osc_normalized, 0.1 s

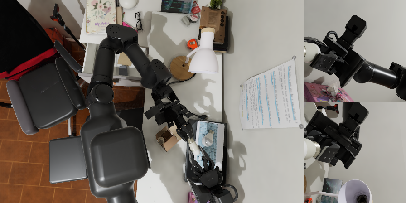R 323 -86 246, -13 99 0, 99 13 1, 33. L 311 -23 248, 23 -97 1, -56 -15 -81, 24. Camera 173 37 916, 5 18 -98, 96 -26 0

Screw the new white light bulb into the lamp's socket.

[-0.001, -0.001, 0.003, 0.001, -0.007, 0.002, 1.00, 0.004, 0.001, -0.003, 0.000, 0.000, 0.000, 1.00]
